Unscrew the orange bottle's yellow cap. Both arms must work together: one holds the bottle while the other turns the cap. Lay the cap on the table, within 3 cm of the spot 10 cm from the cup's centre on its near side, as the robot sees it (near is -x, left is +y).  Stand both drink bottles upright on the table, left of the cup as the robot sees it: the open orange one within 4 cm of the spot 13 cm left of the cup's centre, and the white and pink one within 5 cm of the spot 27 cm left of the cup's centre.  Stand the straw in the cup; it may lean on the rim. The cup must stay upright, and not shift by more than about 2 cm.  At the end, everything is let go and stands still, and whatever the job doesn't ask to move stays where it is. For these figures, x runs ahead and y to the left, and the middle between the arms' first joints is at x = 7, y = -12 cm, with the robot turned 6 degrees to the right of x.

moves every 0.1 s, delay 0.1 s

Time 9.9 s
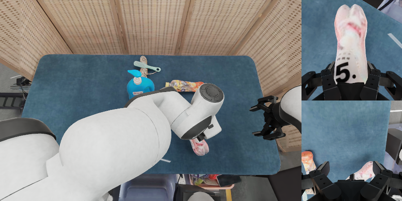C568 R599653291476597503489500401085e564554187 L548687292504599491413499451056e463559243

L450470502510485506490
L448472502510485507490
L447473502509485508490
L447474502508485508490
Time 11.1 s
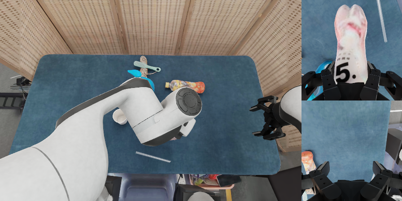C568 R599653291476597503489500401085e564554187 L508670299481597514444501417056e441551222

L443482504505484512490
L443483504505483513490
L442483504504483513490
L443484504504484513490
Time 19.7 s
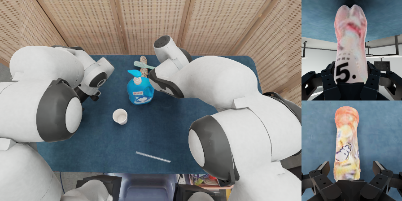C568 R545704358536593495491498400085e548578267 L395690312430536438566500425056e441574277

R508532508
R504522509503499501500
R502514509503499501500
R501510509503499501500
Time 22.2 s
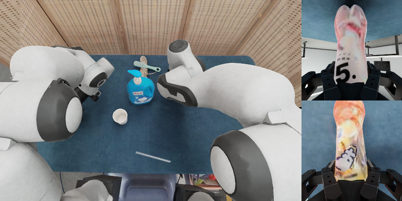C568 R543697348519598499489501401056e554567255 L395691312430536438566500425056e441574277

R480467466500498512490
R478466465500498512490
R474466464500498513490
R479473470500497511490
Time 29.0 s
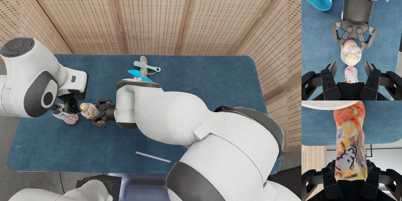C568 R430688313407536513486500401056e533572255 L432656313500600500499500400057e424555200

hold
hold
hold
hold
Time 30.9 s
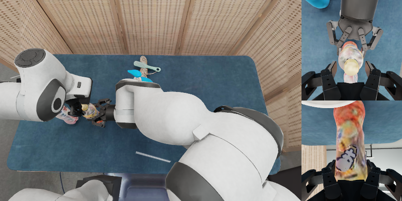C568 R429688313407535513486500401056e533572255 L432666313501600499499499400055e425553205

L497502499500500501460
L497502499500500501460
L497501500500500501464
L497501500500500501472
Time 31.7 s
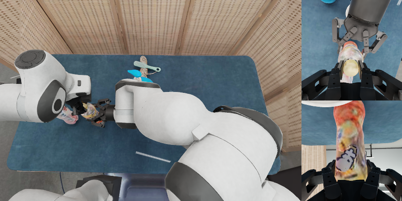C568 R429688312407535513486500401056e533572255 L432666313500600500523500403029e427553205

R503500501 L500499500499422500490
R504500501 L500499500499421500490
R504500502 L501499499499420500490
R504500502 L502498499499420500490
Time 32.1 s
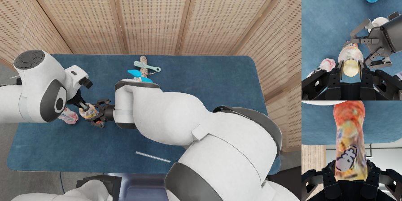C568 R428687312407535513486500401056e533572255 L431666313500600501584500446029e432553205

R504500501 L502498498499420500490
R503500501 L503498498499420499490
R502499501 L503491497498443499490
R500497500 L502484496498465499490
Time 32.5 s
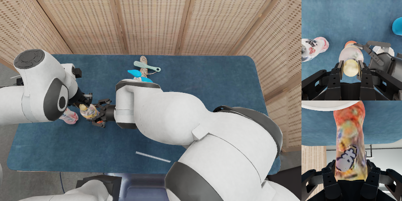C568 R429688313407536513486500401056e533572255 L431665314500600501598500520029e437553205

R500498500 L503480495498483499490
L503476495498491499490
R500499499500500500530 L505472488498494499490
R500499499500499500530 L506469481498496500490
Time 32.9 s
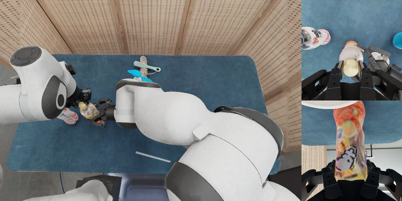C568 R430688313407535514486500401056e533572255 L430662315500600502592499538029e439553203

R499499498500499500530 L508469471498498500490
R498499495500499500522 L511468464498500500490
R503498493500499500513 L514471464499504500490
R509496493 L517474466499508500490
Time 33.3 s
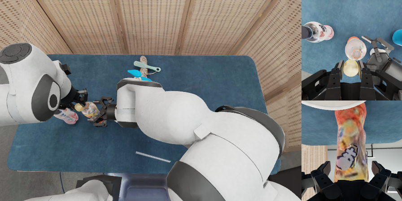C568 R430687314408535514485500401083e534572255 L430655309500600500592500539029e440555195

R522491492 L523490471499513499490
R533486491 L529504475499517499490
R542485488500496500500 L533521478499518499490
R547485483499494499500 L534531481499518499490
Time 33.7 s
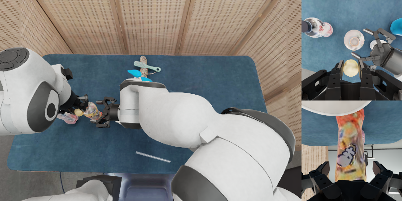C568 R435686313408536515485501401085e536569252 L434653303499600500596501527029e440559187

R550488479499490497500 L533537485500518499490
R550490477498486495500 L532539488500518498490
R549491477498483494500 L531541490500518498490
R549491479499481493500 L531542491500518498490
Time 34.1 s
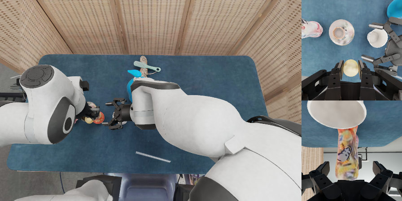C568 R449684309409541506494501400085e542564247 L441664299499600500600501510029e437559187

R549490483499481493500 L530542491499518499490
R549490485499481492500 L530543491499518499490
R550490488500481492500 L530543492499518499490
R550490489500480492500 L529543492499518498490
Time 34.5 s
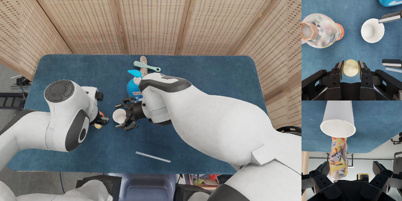C568 R464682305413548489513502401085e547561243 L447676296499600501600502491029e436556193

R549489492500480492500 L529544492499518498490
R549489494501480492500 L528544492498518498490
R548488498501481492500 L527545491498517499490
R547488502502481492500 L527546491498517499490
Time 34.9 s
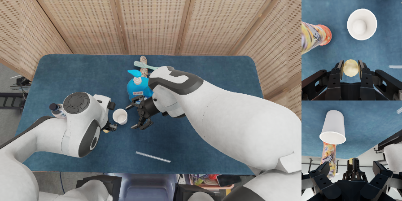C568 R479680302421556474533501405085e551559240 L453689294499600501596501473029e436553204

R546487505502480492500 L527546491498517499490
R546488507503480492500 L526547490498517499490
R546488509503480492500 L524546490498514499490
R547488511503480492500 L523545491498512499490
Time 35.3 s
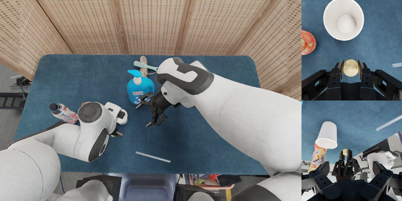C568 R494677303433563462550501414085e554558239 L459701291499600501590501457029e439551220

R547488512504480492500 L518540493498508500490
R544488513504481493500 L515533496498505500490
R533491511504484496500 L511524499
R528493510503486497500 L509516503
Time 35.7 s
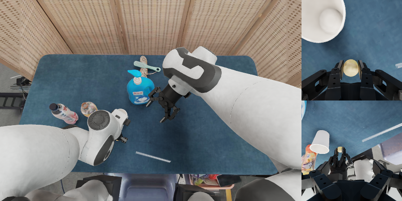C568 R507674306446570454564500423085e556558239 L462712288500600501585501448029e443553236

R524495509503487498500 L508511505
R523496508502488498500 L507508505
R521497508502489498500 L505507505
R518498508501490499500 L504506505
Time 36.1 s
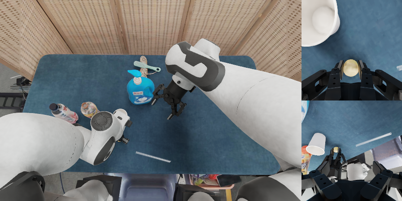C568 R514671307453574452571500430085e557558239 L463715288500600500585500447029e444554242

R513499507501492500500 L503504505
R511500506500493500500 L503504505
R511501506500493500500 L504504504
R513501507500493499500 L504504504
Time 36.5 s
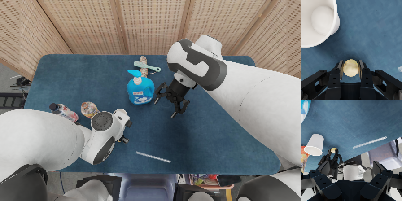C568 R517670308456575451575500434085e557558239 L463716288500600500585500447029e444555244

R514501508500493499500 L504505504
R511501507500494500500 L505504504
R508502506500495500500 L505504504
R506503505499495500500 L506504504
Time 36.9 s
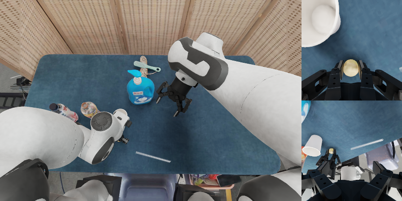C568 R519670309458576451577500436085e557558239 L463717288500600500585500447029e444555245

R505503504499496500500 L506503504
R505503504499496500500 L506503504
R504504504499496500500 L506502504
R503504504499497500500 L506502504
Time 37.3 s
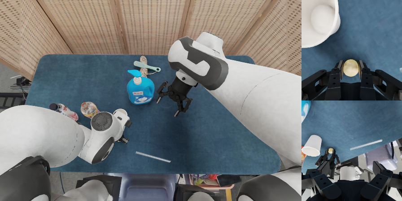C568 R520669309459576450578500437085e557558240 L463717288500600500585500447029e444555246

R502503504 L505501503
R501502503 L503501502
hold
hold
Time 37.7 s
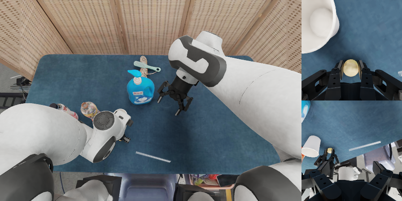C568 R521671310460576448579500439085e557559242 L464717289500600500586500449029e445556247

R499499499
R499499498
R499499498
R500499498
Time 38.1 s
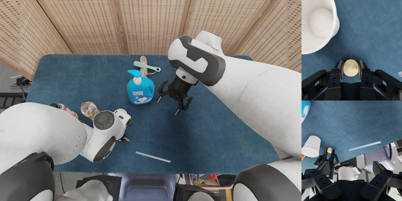C568 R520671311460576448579500439085e557559242 L464718289500600500586500449029e445556247

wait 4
R500499498
R500499498
R500499498
hold
hold
hold
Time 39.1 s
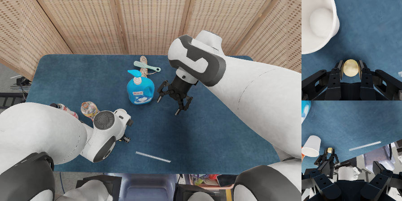C568 R521670310460576448579500439085e557559242 L464718289500600500586500449029e445556247

hold
hold
hold
hold
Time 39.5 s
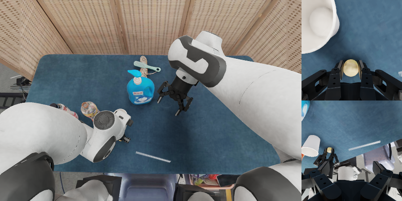C568 R521670310460576448579500439085e557559242 L464718289500600499586500449029e445556247

hold
L500499500500500500516
L500499500500500500516
L500499500500500500516
L500499500500500500510
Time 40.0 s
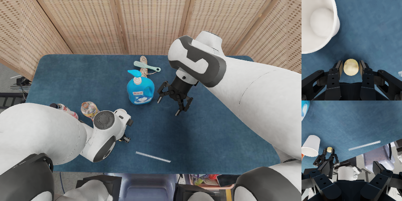C568 R521670310460576448579500439085e557559242 L464717289500600500586500449039e445556246

L500493499
L500487499
L503475498500501500500
L506464497500502500500
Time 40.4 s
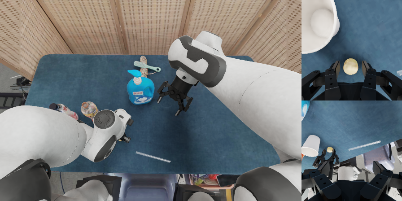C568 R521670310460576448579500439085e557559242 L465716289499600499586500449045e444555243

L516461493500508500500
L524460490499513501500
L532466485498519501500
L537471482497523502500
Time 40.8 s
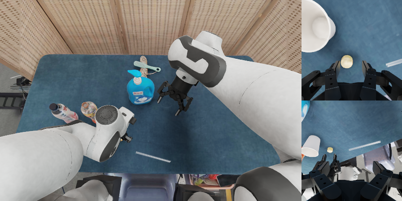C568 R521670310460576448579500439085e557559242 L468706288498600497581500442045e443552229

L541477481497525502500
L544481481496526502500
L545485480496526503500
L546488480496526503500e507501493
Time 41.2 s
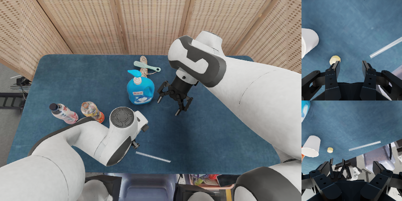C568 R521670310460576449579500439085e557559242 L479699282493600495565501424045e442551218

L546492479496526503500
L546494479496526504500
L546498478496526504500
L547501478496527504500
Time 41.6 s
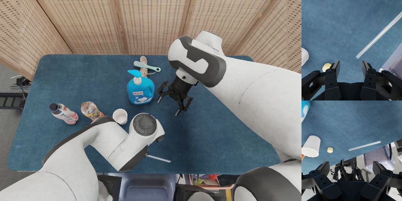C568 R521670310460576449579500439085e557559242 L490696276487599496543502410045e443552215

L548507477496527505500
L548511477495527505500
L548517477495527505500
L548521476495527506500
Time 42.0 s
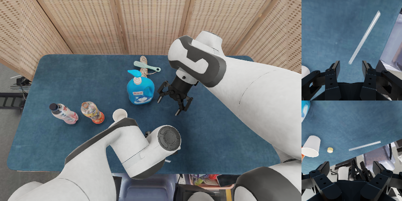C568 R521670310460576449579500439085e557559242 L501695270480598500517504401045e446552218

L545528477495526506500
L543533477496525506500
L537540480496521505500
L531542483496516504500
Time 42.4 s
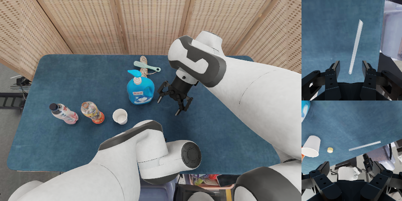C568 R521670310460576449579500439085e557559242 L510700265474596507488504401045e453553227

L525538486495511502500
L520535489495506501500
L516532492496503499500
L514529493497501499500
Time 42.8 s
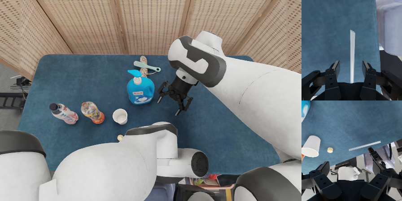C568 R521670310460576449579500439085e557559242 L514708262471595509475502403045e461557239

L513525493497500498500
L513522493497499497500
L513521493498499497500
L512520494498498497500
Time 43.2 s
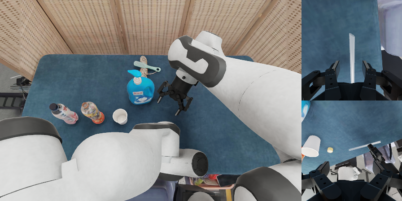C568 R521670310460576449579500439085e557559242 L515713262469595509473501404045e464559244

L512520493498498497500
L512520493498498497500
L512519493498499496500
L512517493498499496500
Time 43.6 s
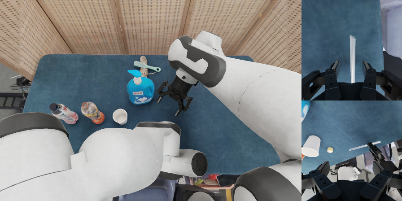C568 R521670310460576449579500439085e557559242 L515715262469595510473501404045e465561246

L511515493497499497500
L511513493497499497500
L511512493498499497500
L511511493498499497500
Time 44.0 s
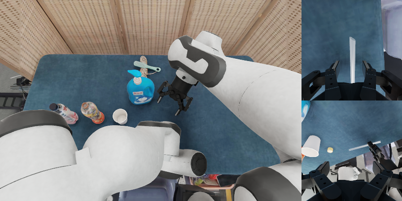C568 R521670310460576449579500439085e557559242 L515716262470595509473501404045e466562247

L511511493498499497500
L509510494498499498500
L506508496
L503504498
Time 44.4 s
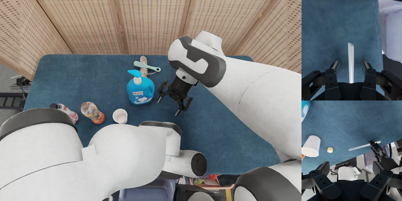C568 R521670310460576449579500439085e557559242 L517718261471595508474500404045e468563248

hold
L500500500
hold
L500499500
L499498500
L499497500
L499496500
L498495500
L498495499
L498495499
L498492499
L498489499
L498490499
L498490499
L498490499500500499460
L498490499500500499460
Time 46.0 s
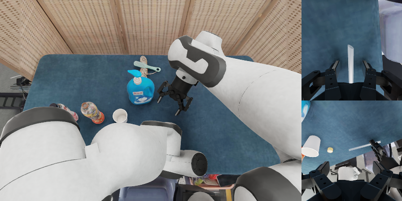C568 R521670310460576449579500439085e557559242 L518719261471596507474500403043e468563249

L497491499500500500460
L496490500500500500467e492493491
L497491504500500500477
L497492503500500500486
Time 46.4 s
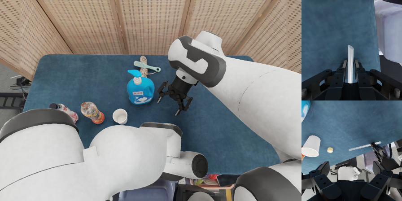C568 R521670310460576449579500439085e557559242 L518718260472596508474500403012e468563248

L496487503499501499491
L495482504499502499491
L492468510498505495491
L488456515497508491491
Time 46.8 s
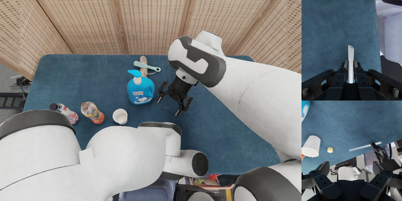C568 R521670310460576449579500439085e557559242 L519716261473596507474499403009e466561246

L482447522496511486491
L474441527496514483491
L468441530497516481491
L464442529497518480491
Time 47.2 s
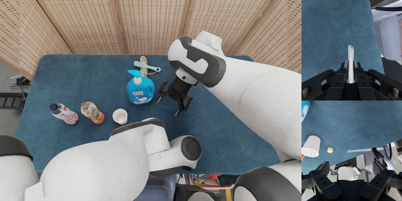C568 R521670310460576449579500439085e557559242 L519704266487599499466495406009e456555234

L463444528496519479491
L463445526495519479491
L463447522492519479491
L464449516490519480491
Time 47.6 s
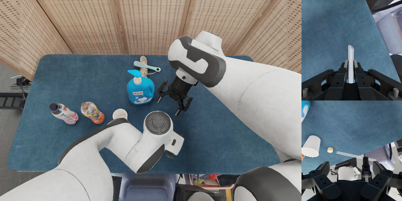C568 R521670310460576449579500439085e557559242 L510689277507600494452498413009e443552218

L466453512488519481491
L468455510486519481491
L471457510485519482491
L473459512485518482491
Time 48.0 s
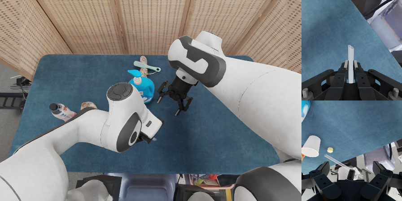C568 R521670310460576449579500439085e557559242 L499676284522596481438499422009e433552212

L473462513485517483491
L473465514485517484491
L472469515484517485491
L470473517483517486491
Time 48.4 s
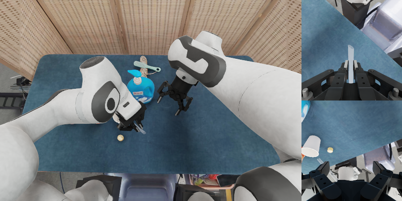C568 R521670310460576449579500439085e557559242 L490665290533588465427500431009e430552215

L468477519483517487491
L466480520483517488491
L464486521483517489491
L463490522482517489491
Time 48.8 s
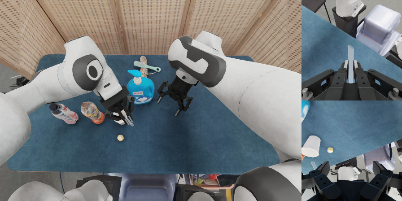C568 R521670310460576449579500439085e557559242 L480658295537577449419500441009e432552226

L468498521484516491491
L472505519486514492491
L482508513490511494491
L490507507493508495491
